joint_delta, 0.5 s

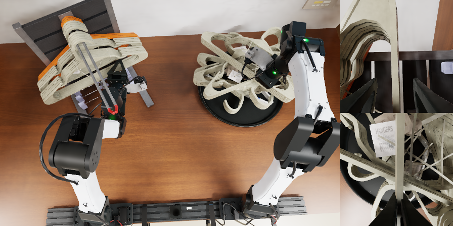R joints -12 114 108 -72 -10 -57, 421 -313 176, 22 13 -97, 70 -71 7, 6. L joints -10 117 45 71 -8 91, 511 180 156, 100 -4 -2, -2 1 -100, 46. Camera 24 13 900, 36 -1 -93, -5 -100 -1

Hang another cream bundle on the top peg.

R500500507497500500494 L491473446528490500501
